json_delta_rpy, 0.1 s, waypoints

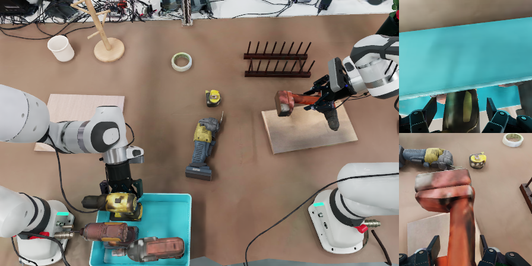R 382 -455 168, 10 62 -78, 99 -16 -1, 58. L 20 226 106, -79 -6 -61, -5 -98 17, 72. Camera -155 -28 1072, 42 -1 -91, -4 -100 -1

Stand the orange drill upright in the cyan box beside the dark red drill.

{"right": {"position": {"x": 0.4, "y": 46.4, "z": 17.8}, "rotation": {"roll": -7.2, "pitch": 0.1, "yaw": -7.2}, "grip": 0.20}, "left": {"position": {"x": 27.7, "y": -1.0, "z": 18.6}, "rotation": {"roll": 0.5, "pitch": 0.0, "yaw": -0.9}, "grip": 0.82}}
